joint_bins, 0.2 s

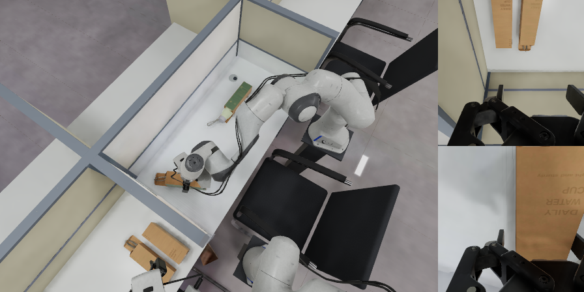R joints 35 57 24 -74 -39 134 48, 495 231 44, 21 8 -97, -41 91 -2, 87. L joints 6 -52 26 -152 8 128 25, 355 587 397, 47 0 -88, 4 100 2, 88. Camera 223 363 1166, 19 -31 -93, -86 -52 0

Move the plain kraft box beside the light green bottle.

128 129 128 129 128 127 128 255 128 128 128 128 128 128 128 255
